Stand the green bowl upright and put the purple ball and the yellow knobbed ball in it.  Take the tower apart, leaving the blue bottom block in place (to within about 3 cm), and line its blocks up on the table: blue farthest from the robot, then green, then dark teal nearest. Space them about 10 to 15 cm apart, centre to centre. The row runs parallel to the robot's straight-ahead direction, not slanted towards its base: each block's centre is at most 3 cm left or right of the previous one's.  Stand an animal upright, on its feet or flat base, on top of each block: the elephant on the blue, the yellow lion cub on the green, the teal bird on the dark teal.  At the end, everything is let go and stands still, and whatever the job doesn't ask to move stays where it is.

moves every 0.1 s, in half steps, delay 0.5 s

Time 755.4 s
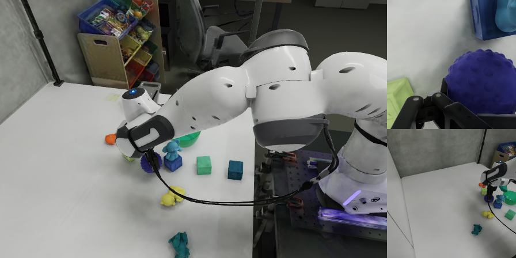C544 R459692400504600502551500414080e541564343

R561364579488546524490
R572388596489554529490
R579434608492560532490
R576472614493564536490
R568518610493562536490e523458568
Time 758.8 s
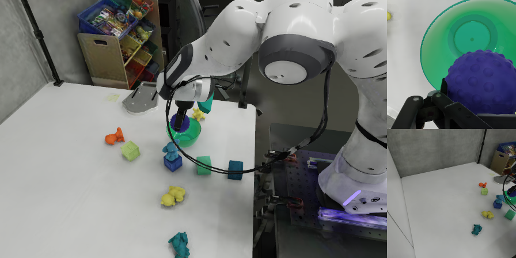C544 R484679442479598504482500402080e547544363

R490484497
R490484497
R490484497
R492500499
R492516499
R493536501
R495552504
R495560509
R494564512
R494562512
R491560512
R491550512
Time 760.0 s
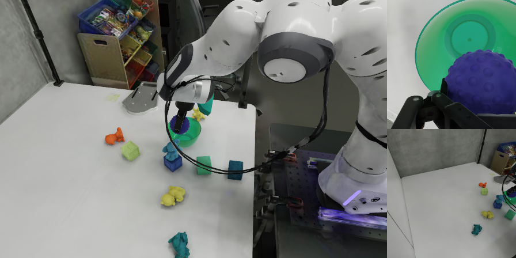C544 R484682440477597503482498402080e546545365

R491542512
R491528512
R491516512
R493510511
R493506511
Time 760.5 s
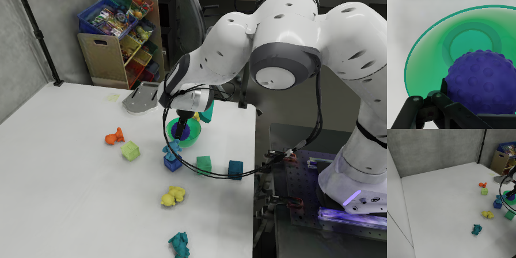C544 R484692440477597502482498402080e544551367

R495506509
R496506508
R496506508
R496506508
R496506508
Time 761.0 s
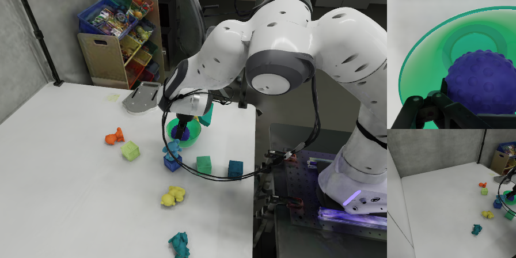C544 R484695441477597503482498402080e543554368

R496506508
R496506508
R496508505
R498506504
R498504501
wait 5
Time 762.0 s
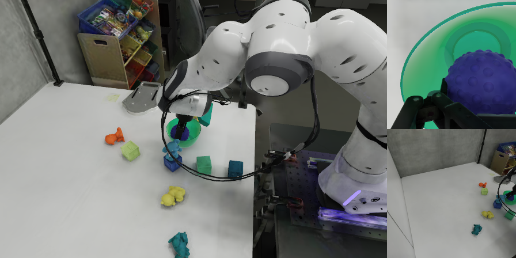C544 R483695442477597504482499402080e542554368

hold
hold
R500502500500500500514
R500502500500500500508
R500502500500500500508
R501502502
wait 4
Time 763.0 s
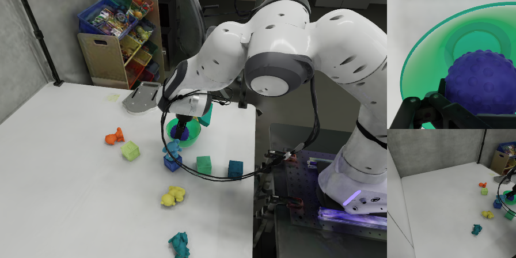C544 R483696442477597504482500402086e542554368

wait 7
R505480496
R509462495
R516428495
R527398492
R544376504499496496500
R554366511497492490500
R564384544494484482500
R572408573492480476500e536448533
R576448601491478472500e517486558
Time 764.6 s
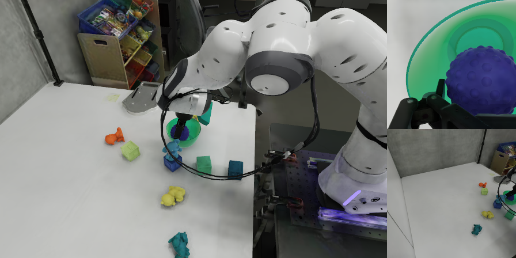C544 R483693443475597505482500402088e543553368

R572478619492476471500
R558510617494478472500
R548536610496478472500
R534552590498480474500
R525560572499482476500
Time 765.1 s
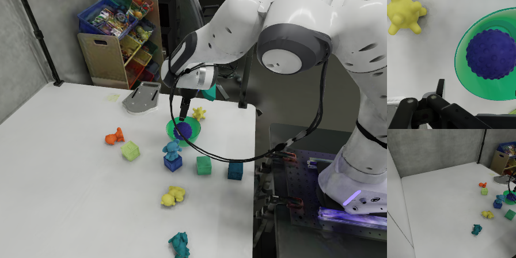C544 R491672456482598504495503400088e549543371

R516552551500484480500
R510540535499488483500
R505522519499492488500
R503510508497496490500e499516516
R503502500497496492500
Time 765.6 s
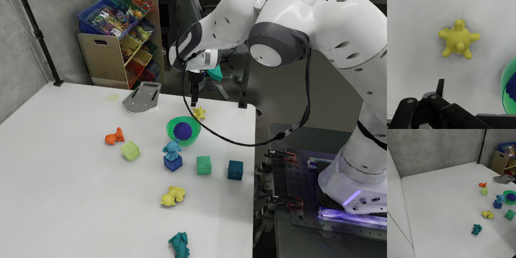C544 R499674475492600501505501400088e549547383

R505498496497498492500
R506498495495500494500
R508498494497500492500
R507498492497502492500
R508498491497502492500
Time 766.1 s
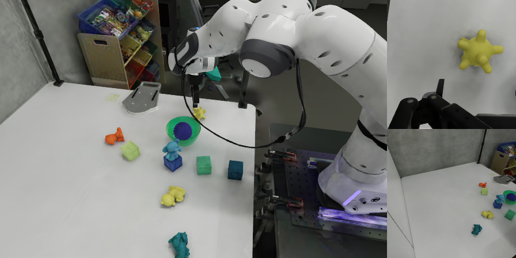C544 R500680481498600501512502401088e547556387

R508498491495502494500
R508498491495502494500
R508498491495502494500
R508498491497502492500
R507498492497502492500
R505498494498502494500
R505498494
R505498494499504496500
R505498494499504496500
